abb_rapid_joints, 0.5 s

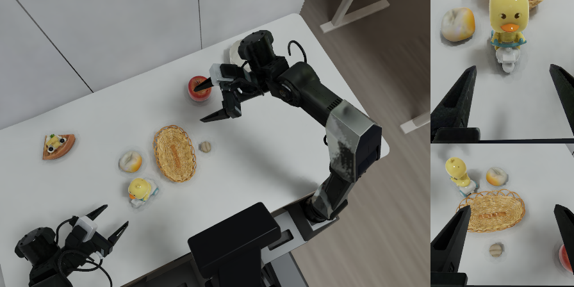R joints 16 102 -97 36 51 -35, 347 -106 250, 24 87 -43, 96 -27 -2, 77. L joints 2 73 -31 9 -50 46, 220 212 104, 41 -76 -51, -88 -48 1, 69. Camera 55 1 901, 27 -13 -95, -44 -90 0
T_ROB_R: MoveAbsJ [15.6,102.4,-97.3,35.8,51.1,-35.2], vmax, fine, tool0;
T_ROB_R: g_MoveTo 76.8;
T_ROB_L: MoveAbsJ [2.2,73.2,-31.3,9.0,-50.2,45.7], vmax, fine, tool0;
T_ROB_L: g_MoveTo 68.8;

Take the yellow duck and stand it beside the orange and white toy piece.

Stop;
